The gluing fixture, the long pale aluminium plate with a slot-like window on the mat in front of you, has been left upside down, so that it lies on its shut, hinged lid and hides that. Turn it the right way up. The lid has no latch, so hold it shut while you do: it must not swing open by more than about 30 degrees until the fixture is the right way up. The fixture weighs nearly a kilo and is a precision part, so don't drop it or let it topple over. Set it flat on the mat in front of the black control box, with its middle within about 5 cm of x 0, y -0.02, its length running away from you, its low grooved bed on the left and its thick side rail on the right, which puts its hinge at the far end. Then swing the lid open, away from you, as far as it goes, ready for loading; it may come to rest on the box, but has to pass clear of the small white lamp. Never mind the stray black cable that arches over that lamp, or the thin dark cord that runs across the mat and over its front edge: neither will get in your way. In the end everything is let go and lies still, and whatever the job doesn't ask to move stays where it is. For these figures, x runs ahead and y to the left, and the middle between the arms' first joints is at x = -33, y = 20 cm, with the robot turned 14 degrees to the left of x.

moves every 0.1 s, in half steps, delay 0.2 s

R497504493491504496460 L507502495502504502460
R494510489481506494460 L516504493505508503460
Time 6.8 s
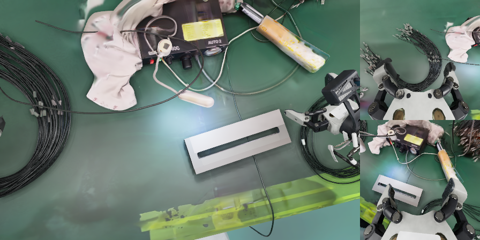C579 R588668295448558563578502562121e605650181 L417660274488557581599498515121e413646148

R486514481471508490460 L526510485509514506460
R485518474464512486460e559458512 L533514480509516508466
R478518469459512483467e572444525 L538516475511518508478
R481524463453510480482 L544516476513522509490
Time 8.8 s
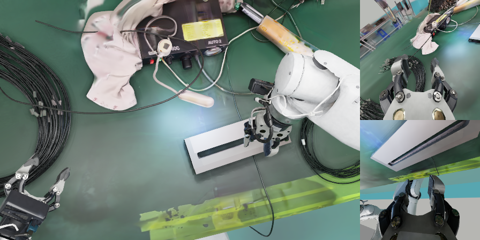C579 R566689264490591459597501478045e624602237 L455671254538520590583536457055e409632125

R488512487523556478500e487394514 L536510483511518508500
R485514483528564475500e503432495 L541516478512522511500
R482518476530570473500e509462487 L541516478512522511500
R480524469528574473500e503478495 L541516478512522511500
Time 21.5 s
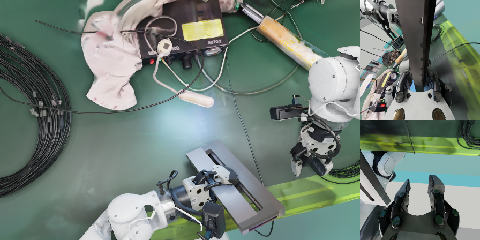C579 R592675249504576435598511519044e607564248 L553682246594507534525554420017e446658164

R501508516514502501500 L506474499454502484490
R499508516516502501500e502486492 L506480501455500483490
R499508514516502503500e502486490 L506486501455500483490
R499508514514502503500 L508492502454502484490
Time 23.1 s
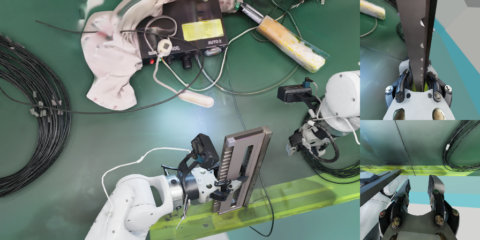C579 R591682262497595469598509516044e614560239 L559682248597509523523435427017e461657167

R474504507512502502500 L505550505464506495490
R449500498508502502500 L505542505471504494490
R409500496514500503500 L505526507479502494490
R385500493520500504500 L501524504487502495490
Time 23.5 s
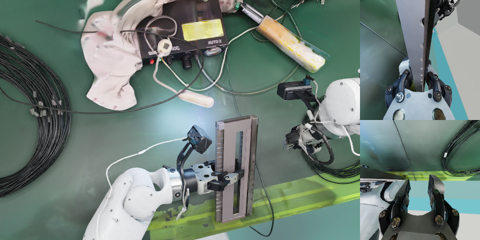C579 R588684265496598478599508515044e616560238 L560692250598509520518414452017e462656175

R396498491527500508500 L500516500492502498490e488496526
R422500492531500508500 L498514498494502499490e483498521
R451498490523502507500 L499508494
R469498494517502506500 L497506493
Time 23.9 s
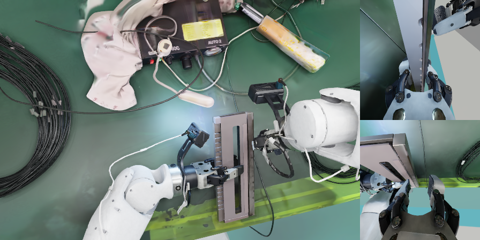C579 R569684265493600496599507515044e616561238 L561696252598508520516409462017e463654180

R484498497510500502500 L498504491
R495500493 L500504492
L499504494
L497502493
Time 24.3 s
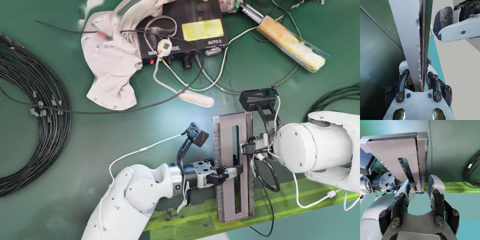C579 R563684264490599507598509515044e619563237 L561696252598508519515409462017e462654181

L497504493
L499504496
L499504496
L498504498
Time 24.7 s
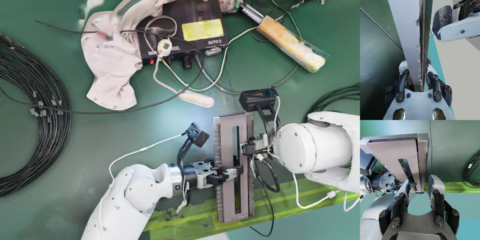C579 R563684264490599507598508516044e619563237 L561696252598508519515409461017e462654181

L498504498
L498504498
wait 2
R498508508
R495516515496498499500
R494524517
R495532515
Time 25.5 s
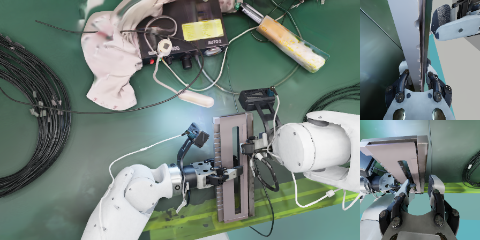C579 R563685265491599507598508516044e618564238 L561696252598508519515409461017e462654181

R494528509
R495520505
R495514503
R497510504
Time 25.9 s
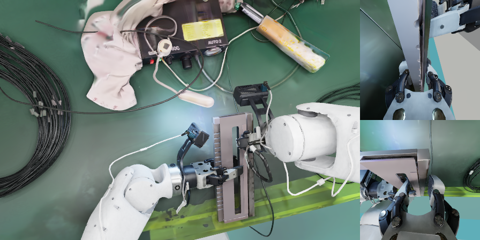C579 R562690268491599506598508517044e615567243 L561696252598508519515409461017e462654181

R498504502
hold
hold
hold
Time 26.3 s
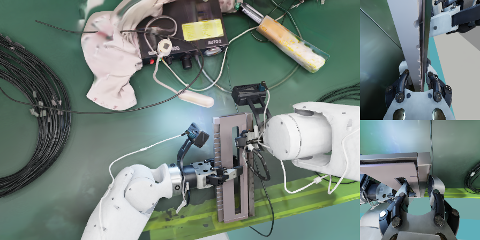C579 R562691269491599506598508517044e614568244 L561696252598508519515409461017e462654181

R498500500500502500460
R498500500500500500460
R502500500500500500461
R502500500500500500461
R502500500500500500461
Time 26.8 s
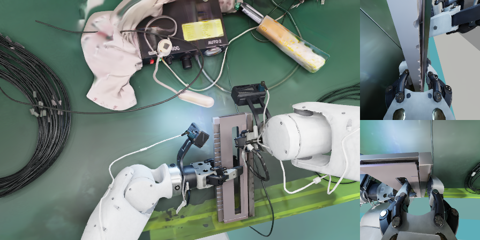C579 R562691268491599505598508516040e614568244 L561696251598508518515409461017e462654181

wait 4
L500500500500500500532
L500500500500500500532
L499496504500498500525
R496500501 L503490507500498498507
R496500501 L503492505
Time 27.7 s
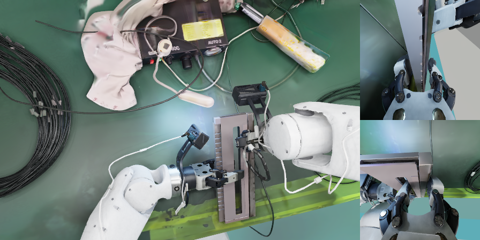C579 R562692268491599505598508516040e615568244 L560697251598509517516409461044e462654181

L501494504
L501494504
L501496504
L500498502
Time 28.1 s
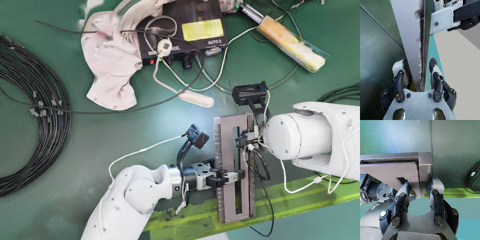C579 R562692269491599505598508516040e614568244 L561697251598509518515409461048e462654181

L476496497
L453496492
L419498485
L400496479
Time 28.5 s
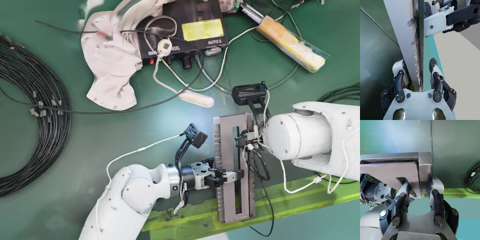C579 R562692269491599505598508516040e614568244 L558695251598508518515409461048e460655179

R503508505496502499490 L384494476489496496500
R506518509491504496490 L381490472477494491500
R511532517483504492490 L424494474464490486500
R514542521479504492490 L470496479453486482500
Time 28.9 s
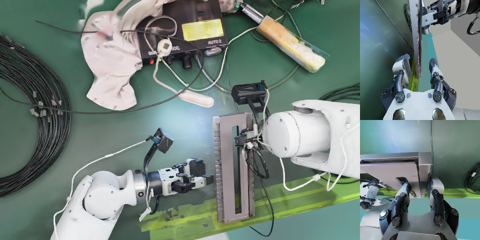C579 R562693269491600503599508515040e613569246 L537693247598506519512407467048e448657170

R519550524477506491490 L498496481455488481500
R523554527476508489490 L503498486460490484500
R525556528474508488490 L504498491472492488500
R521556525473508490490 L506496491481494492500
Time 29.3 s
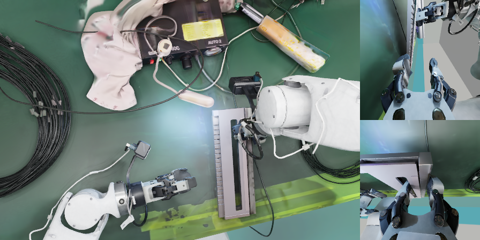C579 R564701273496599488599505510040e604574254 L530692244596501527502400498048e445658162

R521548519479506492490e464560527 L503500495491498496500
R517540516483506494490e474554517
R514530511489504496490
R511522508493502496490
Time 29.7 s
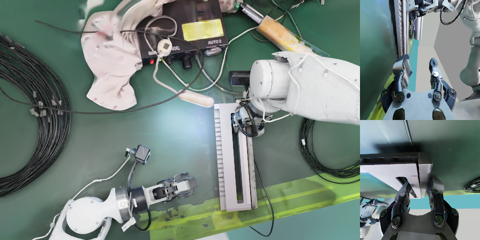C579 R568710278500596471600501505040e595584261 L531691243596500530497401510048e446658159

R507514506495502497490
R509510506496502497490
R507508504
R507508504
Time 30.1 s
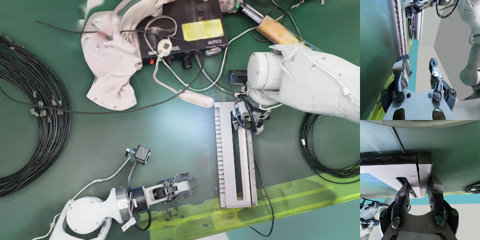C579 R569714279501594465600500503040e591589263 L531691243596500530497401510048e446658159

R507506504
R507506504
R507506504
R507506504
R507508504
R507508504
R507506504
R507506504
R507506504
R507506504
R507508504
R507508504502500498514 L500500500500500500460
R507506504 L500500500500500500460
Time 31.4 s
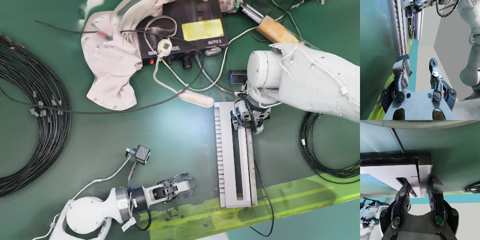C579 R569714279501593465600500503040e591590263 L531691243596500529497401510048e446658159

R508506502 L500500500500500500466
R500500500500500500493 L500500500500500500485
R500500500500500500492
R502500500500500500494
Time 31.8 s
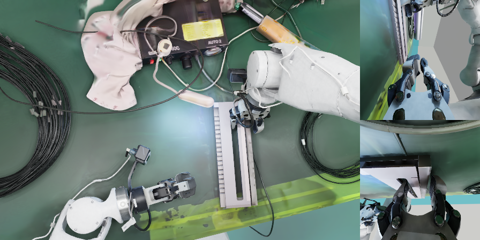C579 R568714280500594466600501503051e591590263 L531691243596500529497401510000e446658159

R506502499
R507502497
R507502497
R505502497
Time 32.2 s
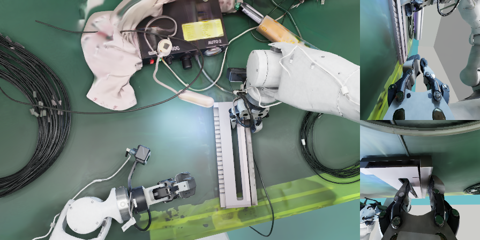C579 R567714280500594466600501503045e591589263 L531691243596500529497401510000e446658159

R509496496
R511488496
R511468498
R506454499
R496442481509500498500
R488438457518500500500
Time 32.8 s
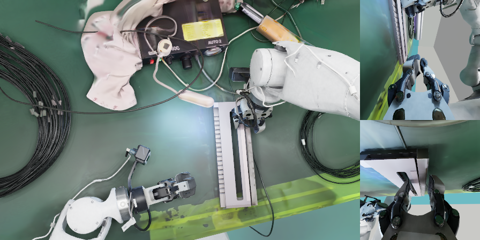C579 R568710280500594466600501503045e594586261 L531691243596500529497401510000e446658159

R473458423528498502500e587456444
R465482401536496501500e592490439
R457494383534496505500
R459500381534496505500
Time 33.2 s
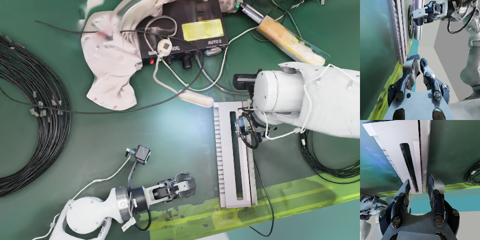C579 R566701271502599484600499503045e605578254 L531691243596500529497401510000e446658159

R469508392524496503500
R476512399512498502500
R490514429e494522507
R499514445e482502517
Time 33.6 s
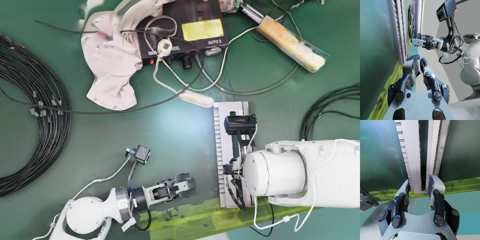C579 R559701251500600508600499505045e617584246 L531691243596500529497401510000e446658159

R507508475
R504502489
R503500496
hold
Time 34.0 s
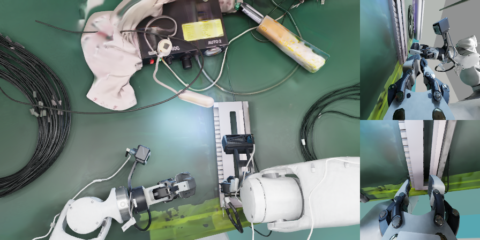C579 R558703243500600508600500505045e616586248 L531691243596500529497401510000e446658159

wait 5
R496516499
R492530500
R496532501e461508533
R498528500e461502531
R504520501
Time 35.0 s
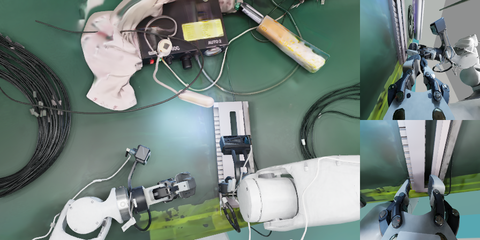C579 R557707242499600508600500505045e613588250 L531691243596500529497401510000e446658159

R502514498
R502508500
Re488496508
Re488494508
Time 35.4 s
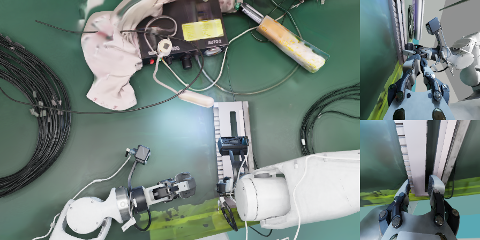C579 R558711242500600508600500505045e609588254 L531691243596500529497401510000e446658159

hold
hold
R500500502502500500460
R500500502502500500460
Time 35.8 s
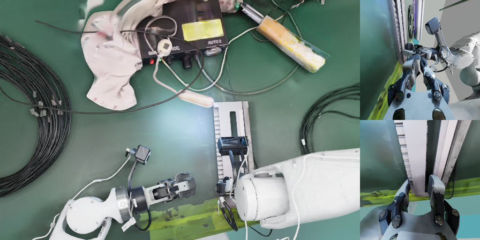C579 R558711242500600508600500505044e607588254 L531691243596500529497401510000e446658159

R500500498500500500471
R500500498500500500473
R500500498500500500473
R500500498500500500473
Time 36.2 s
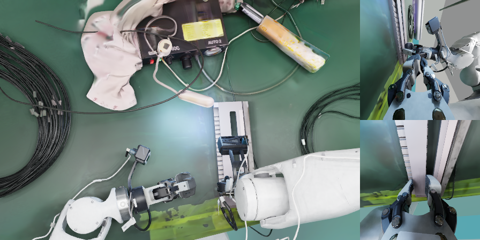C579 R557711243500600509600500505028e607587254 L531691243596500529497401510000e446658159

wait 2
R500494498496500499490
R500488498492500498490
R500472502484500499490
R500460502478500498490e483438503
R501446515476500497490e475424501
R500438520472498498490
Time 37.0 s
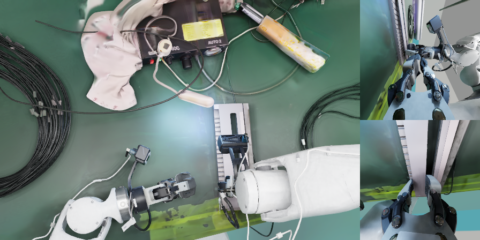C579 R557707241500600499600500505028e607583254 L531691243596500529497401510000e446658159

R500436529472500498490
R499438535472500498490
R499446535476500497490 L522500504
R499456535480500498490 L545500509500498500500
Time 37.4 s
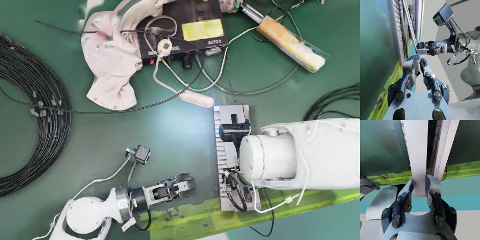C579 R557695242502597475600500505028e603570254 L531691243596500529497401510000e447658159

R498470528488498500490 L578500516500496500500
R499480524494498499490 L596502520500496500500
R498490518 L598498522
R499496514e498498500 L552498513e527496530
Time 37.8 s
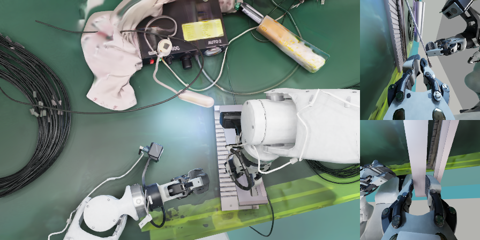C579 R557687246503592461600499505028e598564254 L542692246595500532497401510000e452658162

R500498512 L548498514
R498498510e500500500 L533504511e509496526
R498500510 L533498507
R498500510e500500500 L513504505e496498518
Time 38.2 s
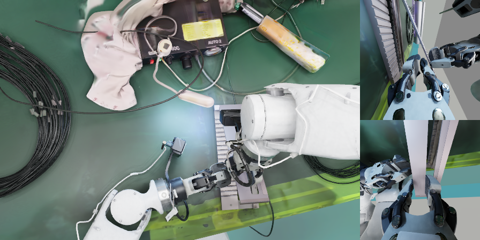C579 R557686246503591460600499506028e598564254 L555691249595499533496401510000e460657168

R498500508 L522500504
R499500504 L516502503
L508502500
hold
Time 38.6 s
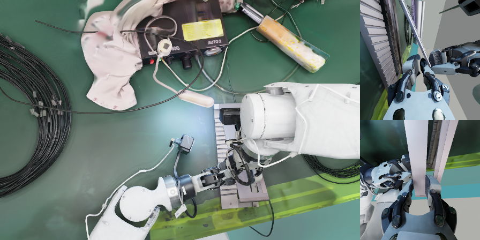C579 R557686247503592460600499506028e598564254 L559691251595499532496401510000e461656172

hold
hold
R500500502500500500524
R500500500500500500524
R500500498498500500519
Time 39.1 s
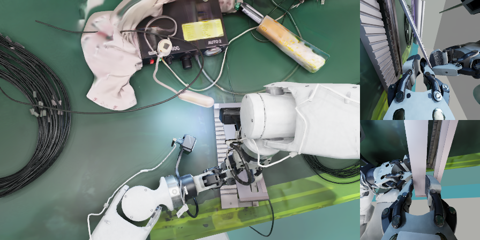C579 R557686248503592461600499506029e598564254 L559692251595500532496401510000e461656172

R501500494
R501500496
hold
hold
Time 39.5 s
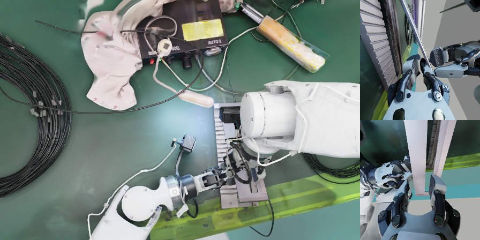C579 R557686248503592461600499506050e598563254 L559692250595500532497401510000e461656172

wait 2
R500478510
R499456522
R513452535517482508500
R531458537529462516500
R542470523534450521500
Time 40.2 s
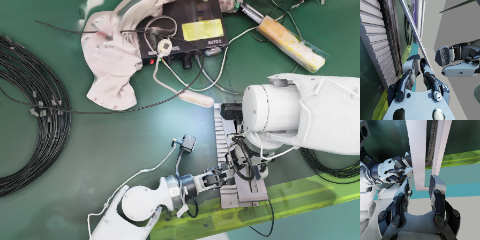C579 R558681250503592462600500509050e599560251 L559692250595500532497401510000e461656172

R547484518538446522500
R549492508538446524500e573480411
R550494506538446524500e566480407
R544498503538446524500
